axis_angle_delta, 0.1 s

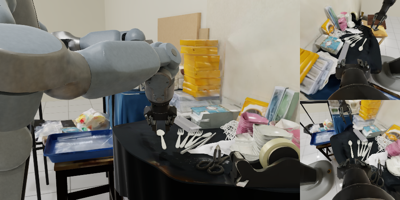R 442 -152 79, 26 54 -80, 91 -42 2, 28. L 563 162 105, 16 -55 -82, -97 -22 -4, 63. Camera 118 -893 379, 35 91 -24, 93 -36 0

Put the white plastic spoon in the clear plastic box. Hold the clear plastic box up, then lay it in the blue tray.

right position: 1.7 1.8 -0.9; rotation: -0.19 0.20 0.96 4.2; gripper: 2.8
left position: 3.0 -1.5 -1.1; rotation: 0.38 0.19 -0.91 4.9; gripper: 6.2
